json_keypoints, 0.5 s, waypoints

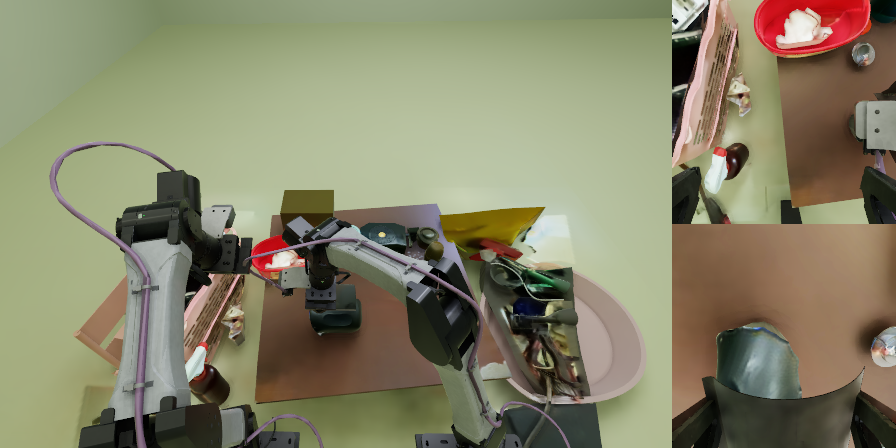R 302 88 126, 10 11 -99, 99 3 10, 67. L 269 265 305, 44 -4 -89, -2 -100 4, 88. Camera -122 32 818, 70 2 -72, 1 -100 -1
{"right": {"points": [289.7, 75.5, 244.4, 258.2, 86.8, 121.1, 345.2, 89.6, 130.2]}, "left": {"points": [215.3, 269.8, 412.1, 267.8, 211.1, 306.7, 269.5, 319.2, 302.8]}}

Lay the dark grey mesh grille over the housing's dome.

{"right": {"points": [285.3, 76.9, 231.1, 245.5, 80.5, 110.5, 328.6, 82.6, 111.9]}, "left": {"points": [209.8, 273.8, 416.9, 267.9, 220.9, 310.9, 268.3, 330.5, 313.2]}}
